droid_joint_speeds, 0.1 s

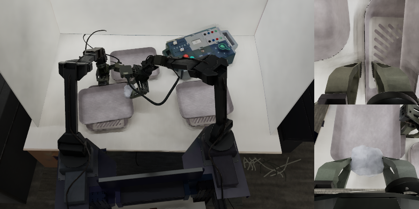R joints 36 17 20 42 45 -89, 292 55 139, -9 55 -83, 99 12 -3, 54. L joints -12 43 -6 -4 71 79, 404 187 19, -33 1 -94, -94 2 33, 17. Camera -425 15 1233, 50 -6 -86, -12 -99 0

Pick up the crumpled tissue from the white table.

[0.13, 0.37, -0.55, -0.13, 0.05, 0.21, 0.57, 0.02, -0.05, -0.09, 0.01, 0.13, 0.01, 0.75]
